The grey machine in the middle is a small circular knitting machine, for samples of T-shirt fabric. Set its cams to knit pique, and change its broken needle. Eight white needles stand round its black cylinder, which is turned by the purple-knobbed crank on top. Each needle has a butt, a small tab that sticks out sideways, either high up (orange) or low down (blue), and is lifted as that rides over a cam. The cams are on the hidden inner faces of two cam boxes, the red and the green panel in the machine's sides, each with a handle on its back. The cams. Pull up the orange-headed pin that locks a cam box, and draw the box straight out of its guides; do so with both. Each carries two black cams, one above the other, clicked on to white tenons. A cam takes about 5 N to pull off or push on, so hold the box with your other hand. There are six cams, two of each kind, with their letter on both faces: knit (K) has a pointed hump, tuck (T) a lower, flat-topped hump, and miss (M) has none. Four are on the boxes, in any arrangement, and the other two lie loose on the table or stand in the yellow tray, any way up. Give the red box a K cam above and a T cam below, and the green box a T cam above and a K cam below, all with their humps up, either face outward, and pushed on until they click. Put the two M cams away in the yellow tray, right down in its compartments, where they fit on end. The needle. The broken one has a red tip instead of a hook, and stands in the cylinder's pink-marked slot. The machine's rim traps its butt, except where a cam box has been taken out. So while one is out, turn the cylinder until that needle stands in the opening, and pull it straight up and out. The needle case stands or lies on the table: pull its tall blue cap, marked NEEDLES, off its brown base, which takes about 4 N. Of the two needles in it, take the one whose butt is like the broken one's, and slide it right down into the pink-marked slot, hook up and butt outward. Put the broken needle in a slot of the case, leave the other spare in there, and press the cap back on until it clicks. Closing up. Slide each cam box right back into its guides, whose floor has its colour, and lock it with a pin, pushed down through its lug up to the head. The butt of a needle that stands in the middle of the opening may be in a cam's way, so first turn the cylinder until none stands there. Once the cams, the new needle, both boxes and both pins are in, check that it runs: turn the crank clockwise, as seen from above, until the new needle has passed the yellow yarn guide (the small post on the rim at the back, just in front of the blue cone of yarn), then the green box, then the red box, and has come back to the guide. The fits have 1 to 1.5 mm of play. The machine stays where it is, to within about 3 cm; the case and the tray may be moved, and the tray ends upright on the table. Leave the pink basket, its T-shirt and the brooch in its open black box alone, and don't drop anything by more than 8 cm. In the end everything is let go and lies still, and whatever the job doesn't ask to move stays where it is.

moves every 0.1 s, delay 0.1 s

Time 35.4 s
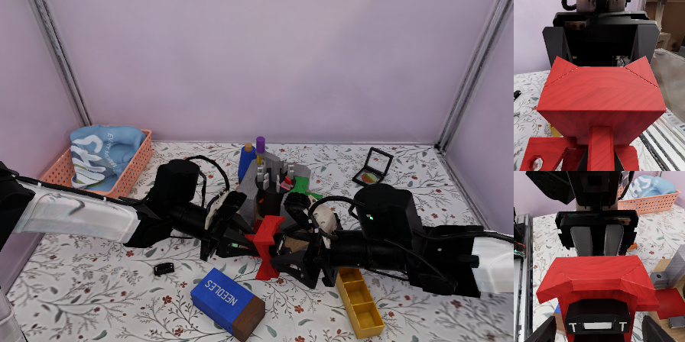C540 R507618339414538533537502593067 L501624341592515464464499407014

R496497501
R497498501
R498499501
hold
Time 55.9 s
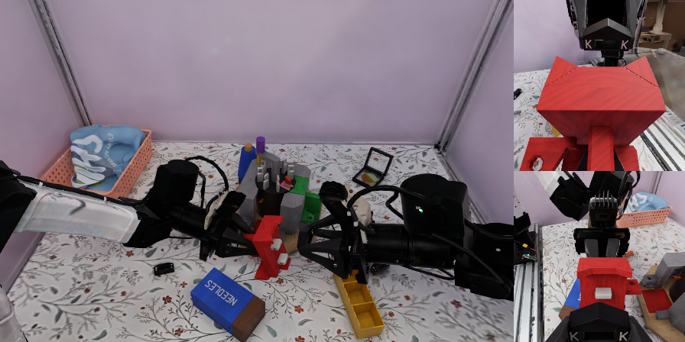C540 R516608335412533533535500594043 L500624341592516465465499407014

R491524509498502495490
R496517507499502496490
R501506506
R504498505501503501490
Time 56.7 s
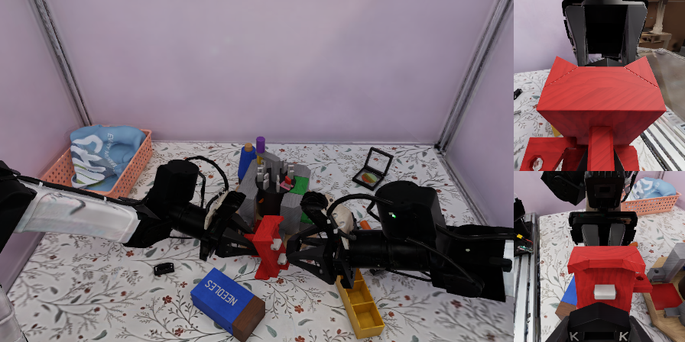C540 R513615336413538532535501594043 L500624341592515465465499407014

R505497503
R504498502
R503500501
R502502500
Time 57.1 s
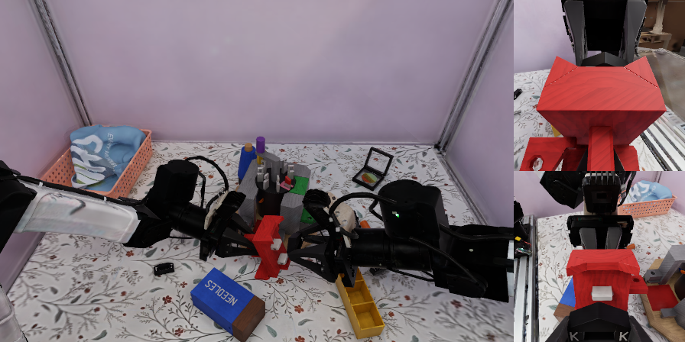C540 R513613336413537533536500593043 L500624341592515465465499407014

R501504501
R501504501
R501504500
R501504500
R501504500
R501502500
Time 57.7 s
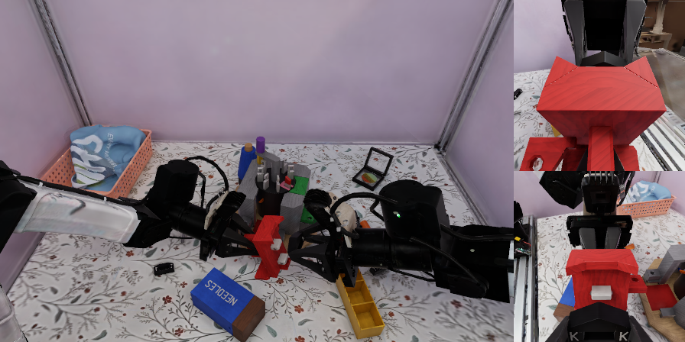C540 R513614336414537534536500593043 L500624341592516465465499406014

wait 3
R496501502500499500490 L500500500
R492501504501499501490
R489502506
R487502507
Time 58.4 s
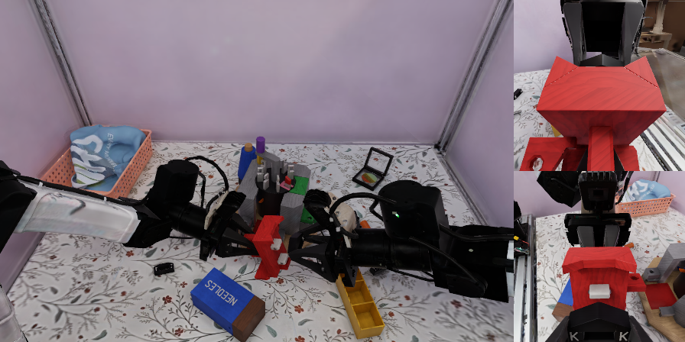C540 R513615337414538534537500593043 L500624341592515465465499406014

R488501506
R489498505501499502490
R490495503
R492494502
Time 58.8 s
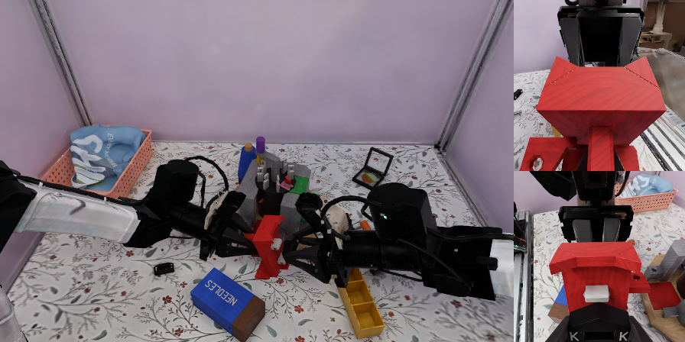C540 R511618338414540533537501593043 L500624341592515465465499406014

R493492502
R493492502
R493492502
R493493502
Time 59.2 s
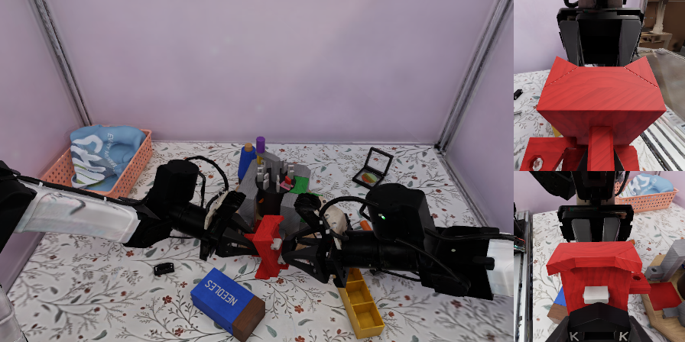C540 R511618338414539533537501593043 L500624341592515465465499406014

R493493501
R494491501
R495490501
R497492501
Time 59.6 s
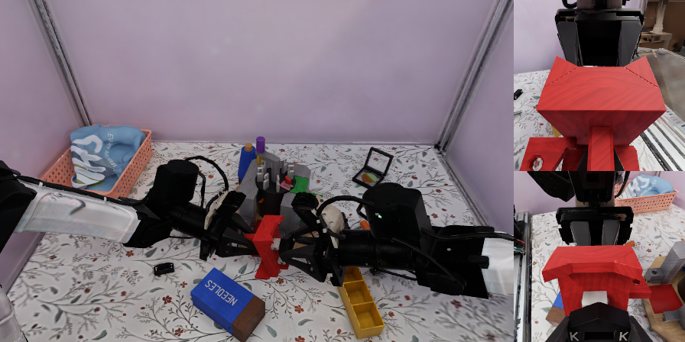C540 R510617339414538534537500593043 L500624341592515465465499406014

R497497500
R497502500
R496504500
R496504500
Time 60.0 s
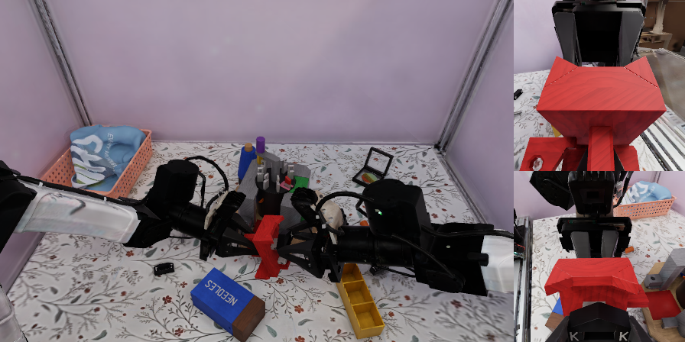C540 R509616340413537534537500593043 L500624341592515465465499406014

R497503500
R497503500
R497503500
R498503499
R498503499
R498503499
R498503499
R498503499
R498503498
R498502497500501500490
R496503495
R495504493500500499490
R495504493
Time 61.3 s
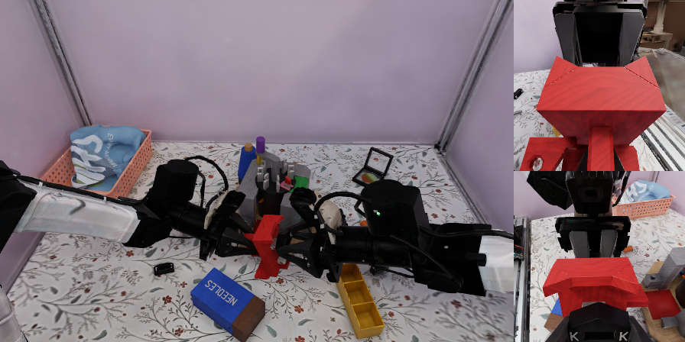C540 R509616340414537536538500592043 L500624342592516465465499406014

R496504493
R496504492
R496504492499497500490
R496504492
R496504492499497500490 L501500498
R496504492499497500490
R496504492499497500490
R495504493499497500490
R495504493499497500490
R495504493500497500490
R495504493500497500490
R495504493500497500490
R495504493500497500490
R495504493500497500490
R495504493500497500490
R495504493500497500490
R495504493500497500490
R502507492498497497490
R510510492497498495490
R523506486496496495490
R535503480496495494490
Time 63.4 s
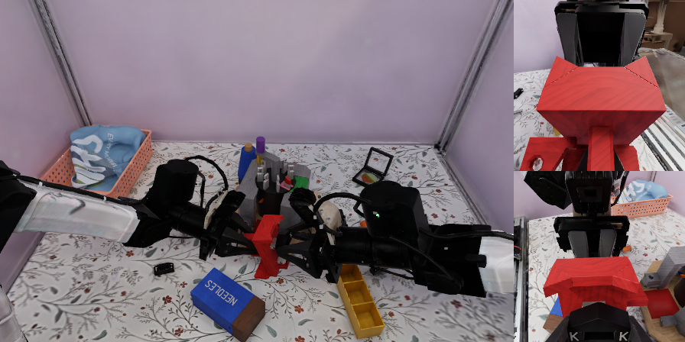C540 R509616339414538535538501593043 L500624341592515465465499406014

R538488484500498499490
R535482491504501503490
R516499497 L499502502
R500518500500499496490 L499502502
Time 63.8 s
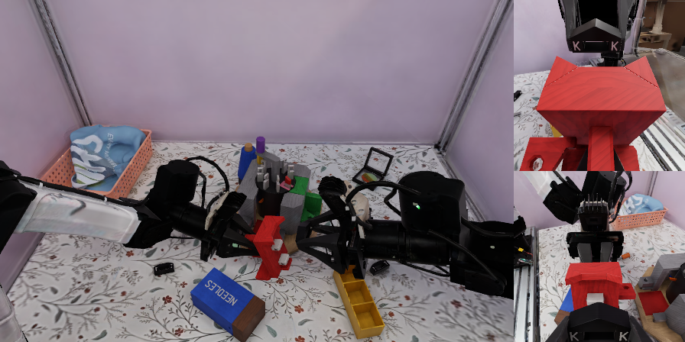C540 R517606336412530536538500593043 L501624341592515465464500407014

R489534502497498492490 L499502501
R486537502496498491490
R491525500498498494490
R496512498500499497490
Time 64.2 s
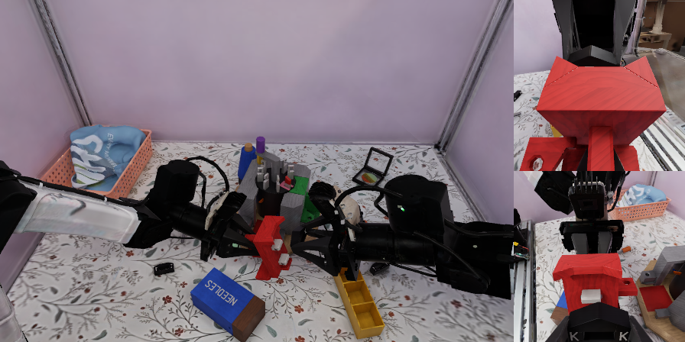C540 R514614338414538534537502593043 L501624341592515465464500407014

R500502498
R501500498
R502501498
R502502498
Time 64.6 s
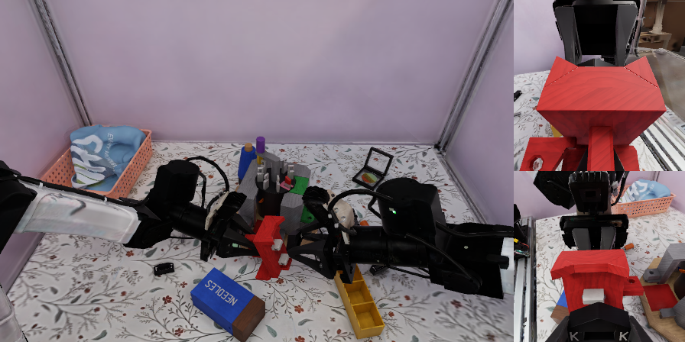C540 R513614338413537533537502593043 L501624341592515465464500407014

R502502498
R502502498
R503502499
R503502500
R503502499
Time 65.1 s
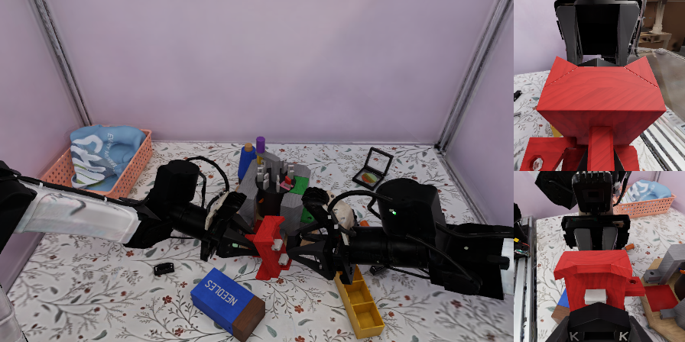C540 R513614338413537533536501593043 L501624341592515465464500407014

R502504499
R502505500
R502506499
R501506500
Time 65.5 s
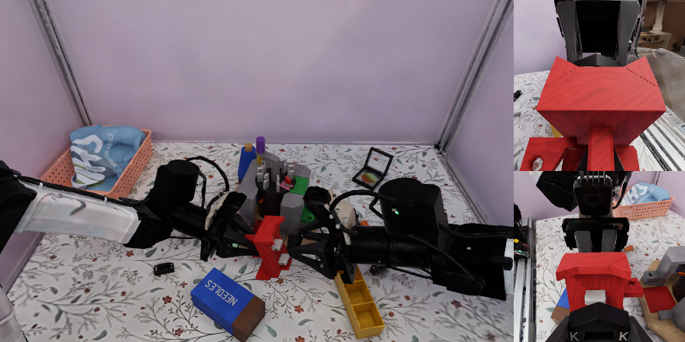C540 R513613337413536534536500593043 L501624341592515465464500407014

R501504500
R501503500
R500502500
hold
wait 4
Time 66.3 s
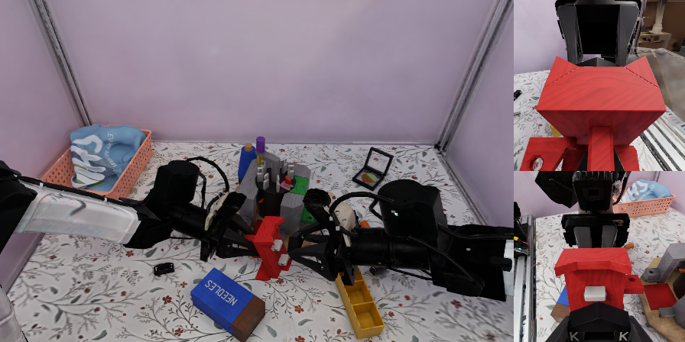C540 R514614337414537534536501593043 L501624341592515465464500407014

R496500502501500500490
R493500503502501501490
R489502503501500500490
R486502502
R487498502
R489492502503500503490
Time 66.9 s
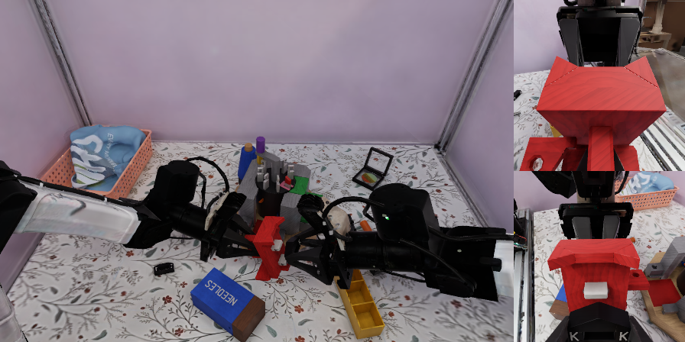C540 R512619337415542533536501593043 L501624341592515465464500407014

R491486503503500504490
R492485504503500504490
R492486504503500504490
R492486504503500504490
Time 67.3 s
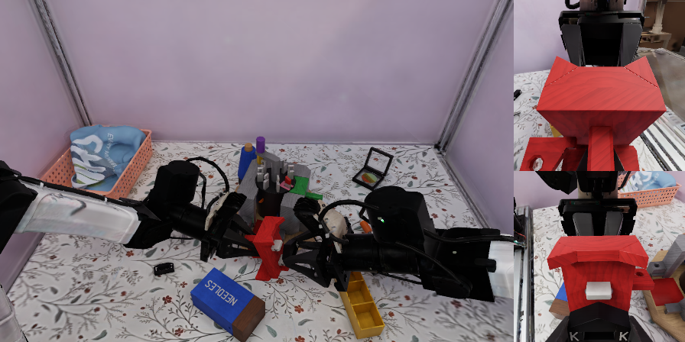C540 R511619337415542533536501593043 L501624341592515465464500407014

R492486503503500504490
R494488502502500504490
R496492501
R498497501
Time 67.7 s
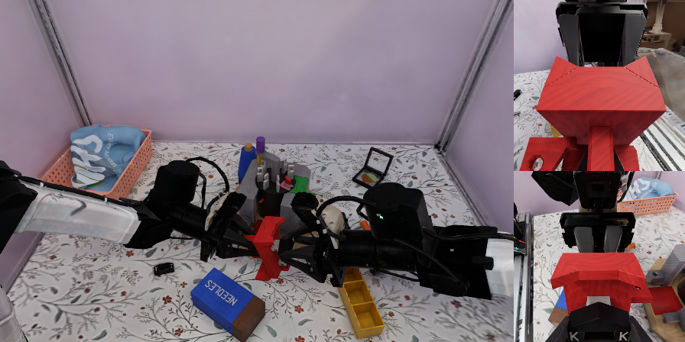C540 R509616338414537534536499593043 L501624341592515465464500407014

hold
R499501501
R498501501
R498502501
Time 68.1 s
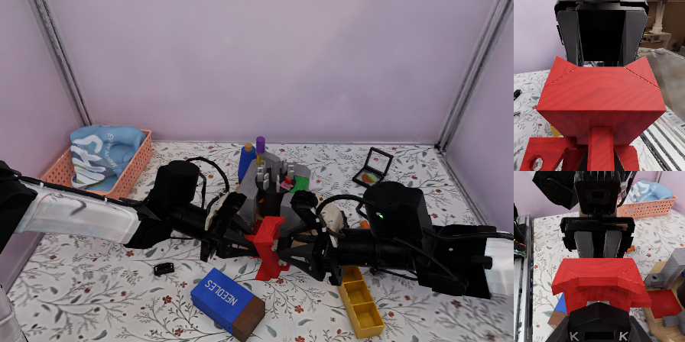C540 R509616338414537534536499593043 L501624341592515465464500407014

R497502501
R497503500
R498502500
hold
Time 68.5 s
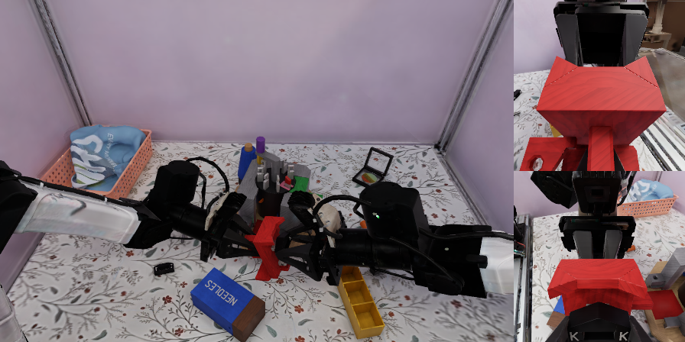C540 R508616338414538534536499593043 L501624341592515465464500407014

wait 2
R497500502
R495500503500500501490
R494499503
R494501503
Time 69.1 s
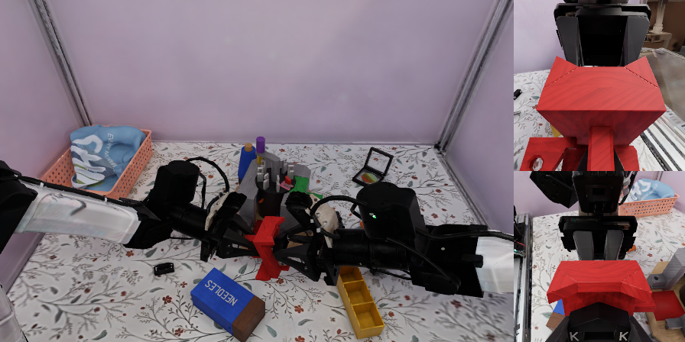C540 R507617339414538534536499593043 L501625341592516465465499406014

R493502503
R493503502500500501490
R495502501 L500498500
R498500500
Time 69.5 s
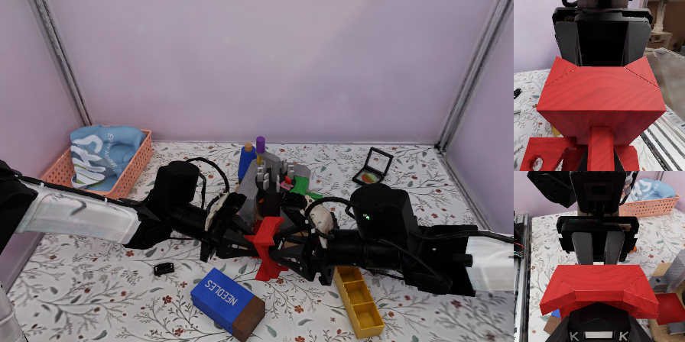C540 R506618340414538534536499593043 L501625341592516465465499406014

L500498500
L500498500
L500498500
L501498500
L501498500
L501498500
L500498500
